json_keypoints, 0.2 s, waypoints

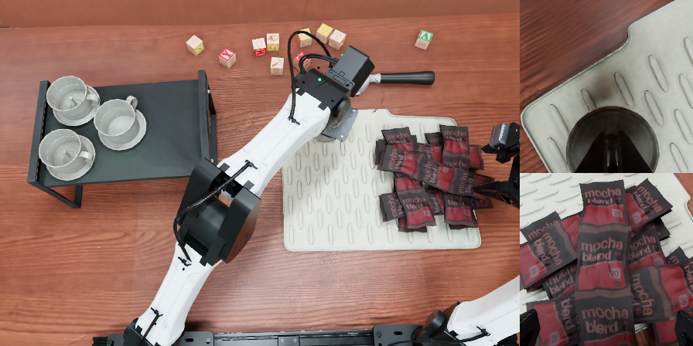R 300 -369 138, 26 58 -77, 91 -41 -1, 83. L 433 -90 96, 31 -14 -94, -47 -88 -2, 6. Camera 25 36 895, 35 2 -94, -3 -100 -3
{"right": {"points": [269.4, -439.5, 230.5, 253.4, -348.1, 138.7, 346.8, -390.6, 137.5]}, "left": {"points": [395.8, -72.8, 208.4, 426.6, -101.6, 95.3, 438.8, -78.5, 95.8]}}

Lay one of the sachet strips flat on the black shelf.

{"right": {"points": [269.3, -439.5, 230.5, 253.8, -348.3, 138.6, 346.5, -390.5, 137.6]}, "left": {"points": [391.0, -41.8, 253.2, 427.3, -70.8, 142.1, 436.6, -53.1, 142.3]}}
